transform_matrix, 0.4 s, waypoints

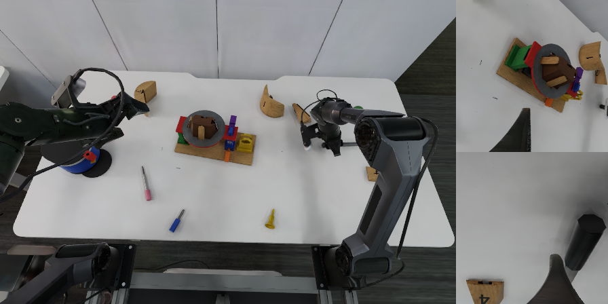R 391 -391 39, 2 -49 -87, 100 6 0, 44. L 289 223 316, 56 -40 -72, 26 -75 61, 95. Camera -12 3 765, 44 -2 -90, 0 -100 2
right matrix: -0.053 0.998 0.025 0.391 0.869 0.059 -0.492 -0.391 -0.492 -0.005 -0.870 0.039; gripper: 0.044
left matrix: 0.787 0.259 0.560 0.289 0.532 -0.745 -0.402 0.223 0.314 0.614 -0.724 0.316; gripper: 0.095

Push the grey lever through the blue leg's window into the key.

right matrix: -0.051 0.998 0.026 0.392 0.868 0.058 -0.494 -0.404 -0.495 -0.003 -0.869 0.017
left matrix: 0.787 0.259 0.560 0.289 0.531 -0.747 -0.401 0.223 0.314 0.613 -0.725 0.316
